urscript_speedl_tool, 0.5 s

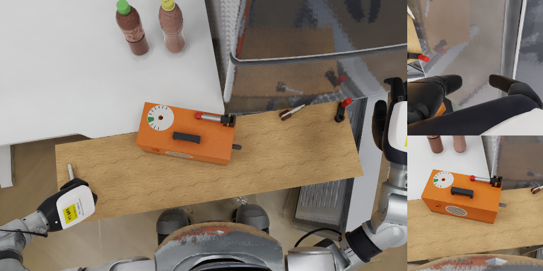R 374 610 220, 1 60 80, -4 -80 60, 38, tips -19 95 190, -19 148 198, -18 100 111, -38 101 108, -57 106 101. L -351 869 19, -29 93 25, 93 20 32, 39, tips 10 95 192, 12 150 197, 12 102 112, 31 108 109, 50 113 101. Camera 891, 0 98 21, 100 0 0

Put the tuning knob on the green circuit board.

speedl(in_tool([0.000, 0.000, 0.000, 0.00, 0.00, 0.00]), a=5) # right
rq_move(156) # right
set_thumb([0.000, 0.000, 0.000]) # right
set_index([0.000, 0.000, 0.000]) # right
set_middle([0.000, 0.000, 0.000]) # right
set_ring([0.000, 0.000, 0.000]) # right
set_little([0.000, 0.000, 0.000]) # right
speedl(in_tool([0.021, 0.000, 0.010, 0.00, 0.00, -0.01]), a=5) # left
rq_move(141) # left
set_thumb([0.000, 0.000, 0.000]) # left
set_index([0.000, 0.000, 0.000]) # left
set_middle([0.000, 0.000, 0.000]) # left
set_ring([0.000, 0.000, 0.000]) # left
set_little([0.000, 0.000, 0.000]) # left
